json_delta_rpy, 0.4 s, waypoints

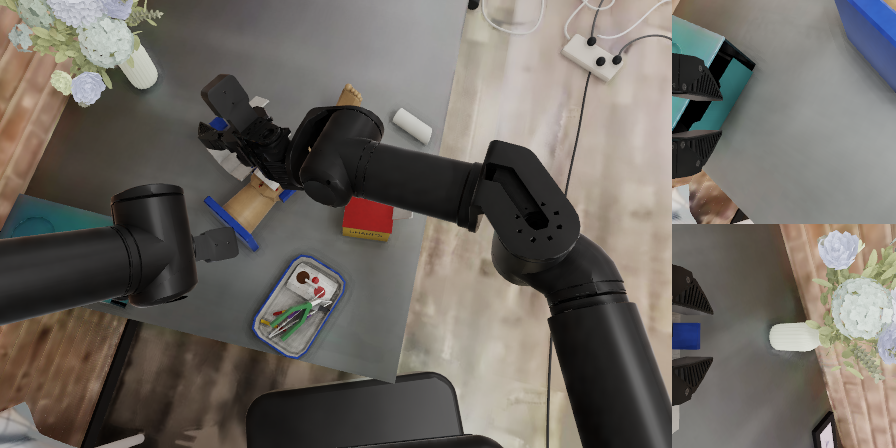R 639 204 145, 60 53 -60, 66 -75 0, 41. L 389 347 82, 17 44 -88, -97 -9 -23, 29. Camera 190 35 901, 29 -3 -96, -11 -99 0

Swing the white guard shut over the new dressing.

{"right": {"position": {"x": 0.8, "y": 0.2, "z": -0.3}, "rotation": {"roll": 0.0, "pitch": 0.0, "yaw": -0.2}, "grip": 0.30}, "left": {"position": {"x": -0.1, "y": 0.1, "z": -0.1}, "rotation": {"roll": -0.1, "pitch": 0.0, "yaw": 0.1}, "grip": 0.28}}
